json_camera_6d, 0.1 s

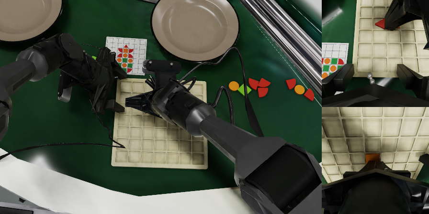R -2 -5 907, -10 5 99, -99 -5 -10, 0. L -98 -37 916, 46 31 83, -1 94 -34, 76. Camera 865, 5 -36 -93
{"right": {"position": [-0.002, -0.005, 0.907], "rotation": [-0.043, 0.998, -0.056, -0.994, -0.048, -0.097], "gripper": 0.000}, "left": {"position": [-0.098, -0.037, 0.916], "rotation": [0.888, -0.146, -0.436, -0.015, 0.939, -0.344], "gripper": 0.076}}

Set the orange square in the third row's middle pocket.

{"right": {"position": [0.000, 0.018, 0.910], "rotation": [-0.006, 0.996, -0.085, -0.997, -0.012, -0.076], "gripper": 0.000}, "left": {"position": [-0.103, -0.022, 0.924], "rotation": [0.899, -0.155, -0.410, -0.020, 0.920, -0.391], "gripper": 0.076}}
